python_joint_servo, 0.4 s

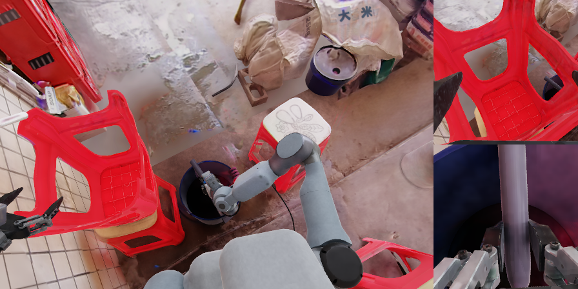R joints -164 -83 76 99 125 15 50, 409 75 363, 49 22 -85, 41 -91 -1, 24. L joints 35 81 29 -103 -119 4 73, 294 459 1025, 76 -30 -57, -38 -93 -1, 101. Camera 105 72 1637, 36 -7 -93, -18 -98 0
right.servo_j([-2.864, -1.449, 1.328, 1.721, 2.179, 0.260, 0.880])
right.gripper.move(0.024)
left.servo_j([0.612, 1.407, 0.503, -1.806, -2.073, 0.063, 1.272])
left.gripper.move(0.101)

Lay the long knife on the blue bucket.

right.servo_j([-2.867, -1.450, 1.328, 1.718, 2.179, 0.260, 0.880])
right.gripper.move(0.040)
